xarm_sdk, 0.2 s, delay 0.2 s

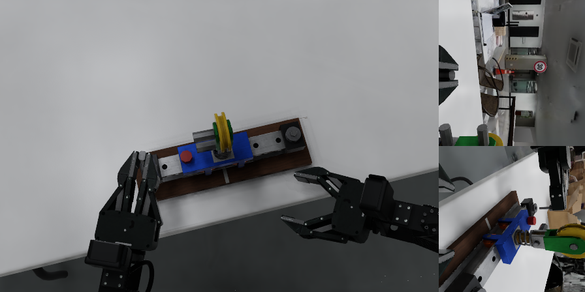R 325 -74 44, 44 79 -42, 87 -49 0, 69. L 404 148 129, 94 -33 4, -33 -94 1, 14. Camera 212 70 825, 27 -5 -96, -19 -98 0
right.set_servo_cartesian([325.1, -73.8, 44.3, 179.8, -64.9, 61.0])
right.set_gripper_position(547)
left.set_servo_cartesian([403.5, 148.1, 129.4, 10.5, -87.6, 150.2])
left.set_gripper_position(111)

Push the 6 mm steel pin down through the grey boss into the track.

right.set_servo_cartesian([325.3, -73.7, 44.6, 179.8, -64.9, 60.9])
right.set_gripper_position(549)
left.set_servo_cartesian([401.5, 146.7, 122.8, 9.9, -87.8, 150.5])
left.set_gripper_position(0)
